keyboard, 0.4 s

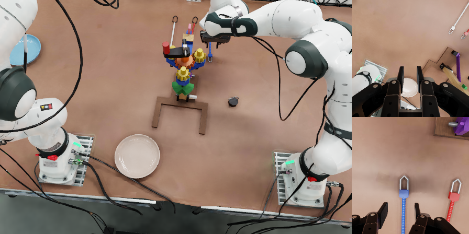R 197 1069 849, 0 100 -1, -100 0 6, 47. L -225 628 704, -10 99 4, 94 8 33, 24. Camera 1153, 1 92 39, 100 -1 0

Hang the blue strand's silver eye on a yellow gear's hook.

R> f13 x1 L> x1
